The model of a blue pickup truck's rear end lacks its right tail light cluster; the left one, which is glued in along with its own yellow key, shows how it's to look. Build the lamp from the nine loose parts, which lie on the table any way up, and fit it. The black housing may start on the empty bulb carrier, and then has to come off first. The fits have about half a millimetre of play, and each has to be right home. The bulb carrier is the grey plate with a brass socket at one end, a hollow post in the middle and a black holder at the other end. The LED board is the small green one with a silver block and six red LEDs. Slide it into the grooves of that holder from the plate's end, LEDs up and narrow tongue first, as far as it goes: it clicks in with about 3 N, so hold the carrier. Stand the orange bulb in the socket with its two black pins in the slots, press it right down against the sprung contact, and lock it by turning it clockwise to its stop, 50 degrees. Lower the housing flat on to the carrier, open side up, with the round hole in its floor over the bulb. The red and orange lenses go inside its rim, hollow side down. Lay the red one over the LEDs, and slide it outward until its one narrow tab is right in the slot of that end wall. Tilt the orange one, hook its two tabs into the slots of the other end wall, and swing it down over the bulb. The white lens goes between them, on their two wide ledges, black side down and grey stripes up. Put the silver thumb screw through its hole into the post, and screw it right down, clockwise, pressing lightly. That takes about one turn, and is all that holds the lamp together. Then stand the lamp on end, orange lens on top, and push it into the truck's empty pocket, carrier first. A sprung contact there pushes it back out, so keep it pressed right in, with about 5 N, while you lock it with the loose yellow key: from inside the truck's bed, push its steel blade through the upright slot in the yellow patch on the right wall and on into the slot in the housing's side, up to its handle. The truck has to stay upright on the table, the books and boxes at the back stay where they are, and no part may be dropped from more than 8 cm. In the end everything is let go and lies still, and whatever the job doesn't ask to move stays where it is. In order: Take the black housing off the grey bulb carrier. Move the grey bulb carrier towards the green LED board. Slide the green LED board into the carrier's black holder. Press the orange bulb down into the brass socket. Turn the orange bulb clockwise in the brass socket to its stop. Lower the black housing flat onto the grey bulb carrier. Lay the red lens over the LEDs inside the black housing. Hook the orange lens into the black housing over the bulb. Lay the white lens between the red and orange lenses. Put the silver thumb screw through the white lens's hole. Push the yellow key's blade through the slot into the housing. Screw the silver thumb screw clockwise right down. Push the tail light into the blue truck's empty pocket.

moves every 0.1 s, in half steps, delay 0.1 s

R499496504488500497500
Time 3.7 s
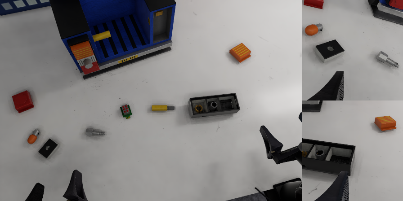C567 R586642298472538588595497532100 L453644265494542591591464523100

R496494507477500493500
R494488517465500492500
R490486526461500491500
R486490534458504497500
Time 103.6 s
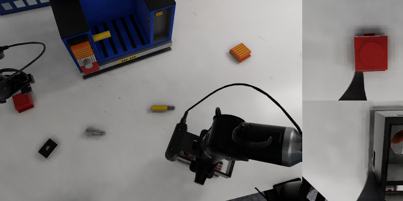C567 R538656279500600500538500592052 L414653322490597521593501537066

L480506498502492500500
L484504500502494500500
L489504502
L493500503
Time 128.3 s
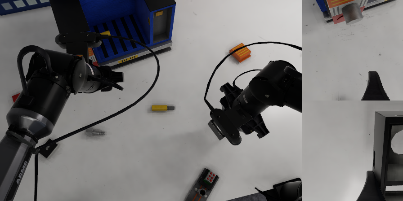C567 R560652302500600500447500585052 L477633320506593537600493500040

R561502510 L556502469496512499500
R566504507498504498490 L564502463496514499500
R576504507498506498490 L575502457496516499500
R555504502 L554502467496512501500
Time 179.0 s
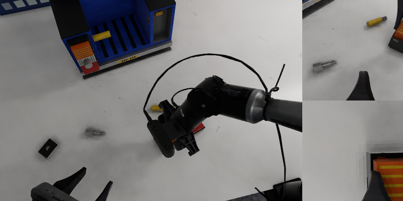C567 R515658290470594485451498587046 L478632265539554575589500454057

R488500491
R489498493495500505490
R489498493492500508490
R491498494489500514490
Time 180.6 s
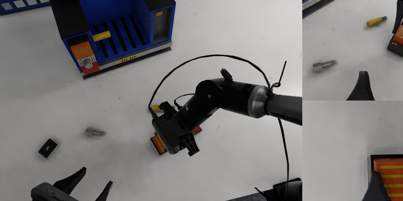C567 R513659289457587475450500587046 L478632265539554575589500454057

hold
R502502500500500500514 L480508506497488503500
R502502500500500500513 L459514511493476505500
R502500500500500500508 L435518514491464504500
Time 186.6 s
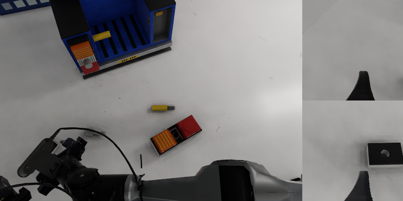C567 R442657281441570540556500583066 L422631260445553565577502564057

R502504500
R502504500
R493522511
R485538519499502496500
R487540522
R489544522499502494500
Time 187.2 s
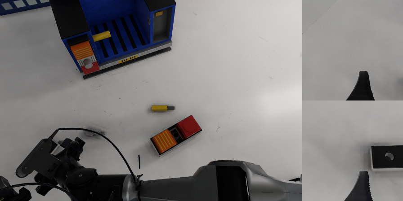C567 R440659281440569539555501584066 L422631260445553565577502564057

R492546525499504494500
R492542525499504496500
R495540523499504494500
R498536520497504493500
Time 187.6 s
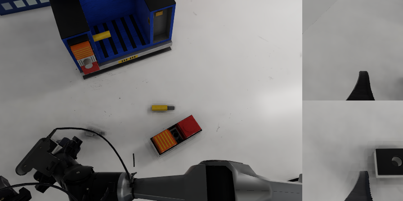C567 R437664283440569539555500584066 L422631260445553565577502564057

R502526517497504495500
R502524517
R498524516499502496500
R495526515
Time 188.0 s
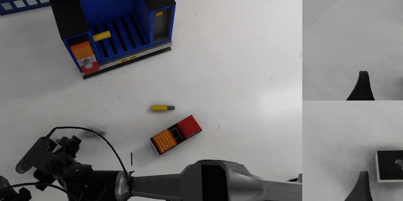C567 R436666284439569539555501584066 L422631260445553565577502564057

R497528516
R503526515
R507522514499504496500
R509518514
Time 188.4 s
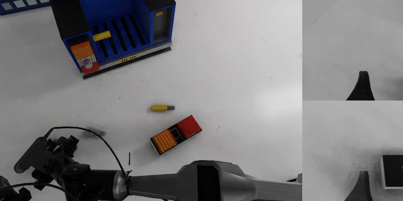C567 R434667284439569539554501584066 L422631260445553565577502564057

R507516514
R507514514
R507514514
R506512512499502496469
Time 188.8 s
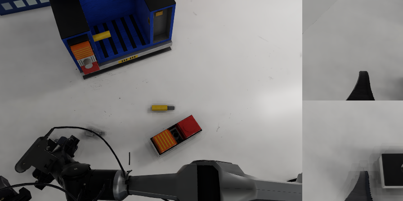C567 R435668285440570539555501584066 L422631260445553565577502564057

R505512507499502496469
R503508503500502498482
R504506499498500498490
R504506499498500498490
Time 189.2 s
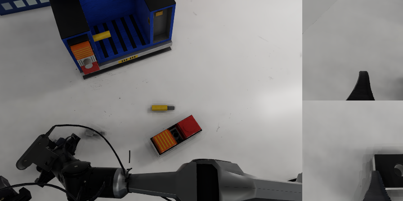C567 R435668286441570539555500583046 L422631260445553565577502564057

R502506498500500498490
R502506500
R502506498
R502504500
R502504500
R502504498
R502504500
R502504500
R502504498
R502504500
R502504500
hold
R502504500
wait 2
R504472501502500502490
R507442504501500504490
R507428504503498507490
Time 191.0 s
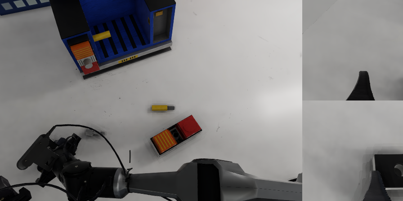C567 R436668286442571539556500583046 L422631260445553565577502564057

R521418509502498509490
R534410512501498513490
R546410514501498515490
R550410515500498518490
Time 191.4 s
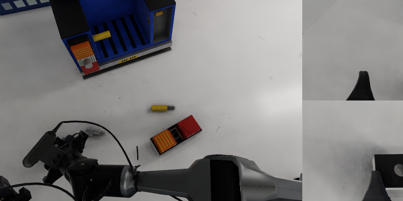C567 R445662287445573540556498583046 L422631260445553565577502564057

R542416513498498518490
R540414505488500524490
R542410497481502531490
R532416495481502531490
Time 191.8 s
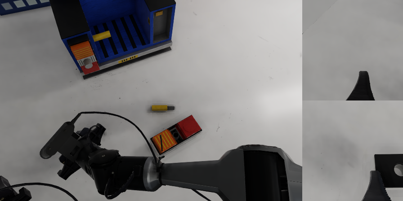C567 R455656289443573538558502582046 L422631260445553565577502564057

R525416489474504535490
R522416484469506538490
R520416482464508541490 L516500512500504490500
R516414481462510543490 L530502523503508478500
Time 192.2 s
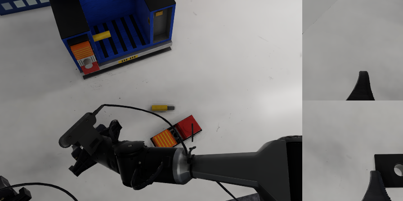C567 R464647288435570530561524576046 L422632260446553565577501564057

R514412483461512545490 L547502535503510466500
R514412483463512545490 L559504538503512458500
R516412485463514545490 L567502540500512455500
R517410487463514545490 L571502538500514453500
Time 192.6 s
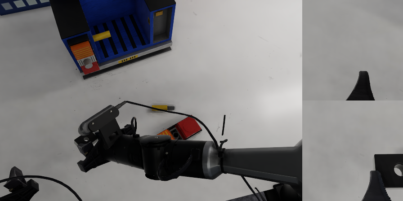C567 R470640285426564523562549562046 L431632266463562569580484557057

R518410492463514545490 L574498537500514453500
R522408495465514546490 L578494536500518455500
R526408495465514546490 L582490535498520454500
R527408498465516546490 L587486534498522454500
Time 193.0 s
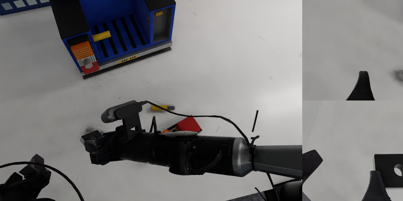C567 R476633284419555519557569544046 L443632273486568572578463551057

R529408500467516548490 L589480532499522457500
R532408503469518548490 L592476531499522457500
R518422504480512536490 L564482518498516471500
R521424507482512537490 L564480516498516471500
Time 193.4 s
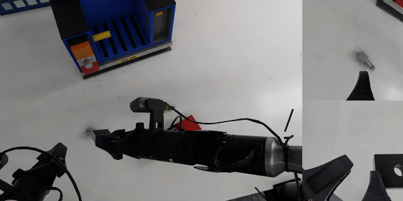C567 R483626284412544519548585523046 L456629278509569572571445544057

R528420510481512539490 L572474518499518467500
R521428509486510536490 L561478513500516473500
R525424510483512537490 L564472514498516471505
R532422511481514541490 L574466517499518467505
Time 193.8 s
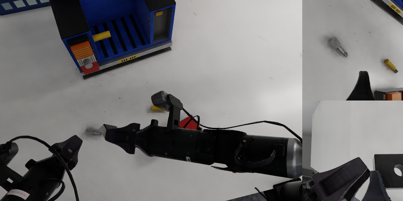C567 R488621285409536521539591512046 L464626281524566571565435539059

R528428512484512535490 L561472512500516473500
R531428515483514539490 L565466510500518471500
R539426517481516541490 L571460512499520467500
R532430513486514536490 L561464510500518473500
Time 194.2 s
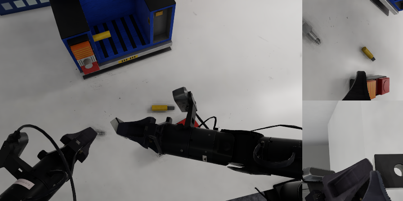C567 R494617287407527526527596498046 L474622284540561568555425535061

R537430517485514538490 L564458508501518469500
R547428521483516541490 L572452510501520467500
R539434517487514538490 L560460505500518473500
R543436520485516538490 L564454506501518469500
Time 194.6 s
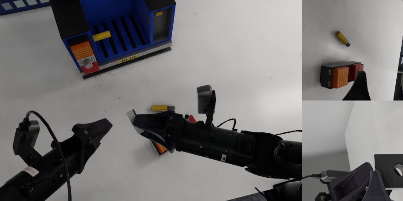C567 R502613289407518531514598485046 L483616287554553565544416532061

R550438523485518540490 L568446507502520466500
R543442520488516534490 L559452503502518472500
R539442519491514533490 L555450502502518472500
R537442517493512531490 L551452501502516474500
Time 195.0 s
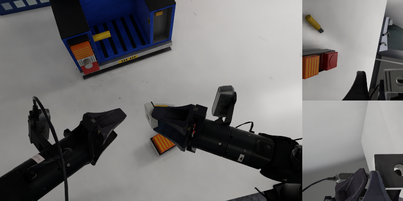C567 R509611291408511538502597475046 L491610289565544562532410529061

R537444517495512532490 L549454501502516474500
R529448515498510528490 L542462497502514480500
R516452512501508523490 L536466496502512482500
R508454508502504519490 L532466495503512484500
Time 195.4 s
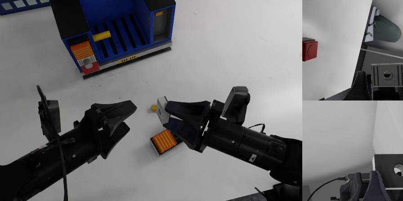C567 R513609292409506542493596471046 L496606291572537559523407530061

R505454505504504517490 L528468494503512486500
R503456505505502515490 L526470494503512488500
R501456504507502514490 L524472493503512488500
R502456502507502514490 L524474493503510488500
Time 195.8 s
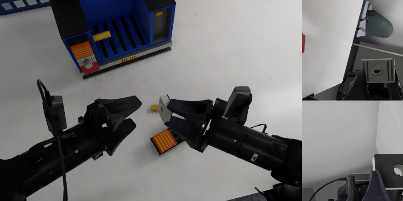C567 R514608293410505543491595470046 L498602292576532557517406529061

R500462502506502512490 L524474493505510489500
R500470502504500509490 L522474493504510491500
R498482502503500505490 L518478492503510495500
R498492500 L515484489503508497500
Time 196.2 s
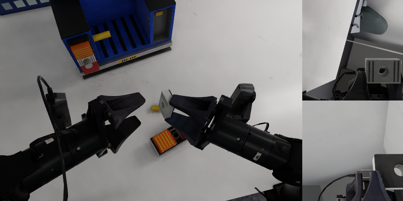C567 R514604294410500544486595472046 L500601292578529556514405529061

L513486489503508497500
L513488489503508497500
L511488488503508497500
L510490490502506498500
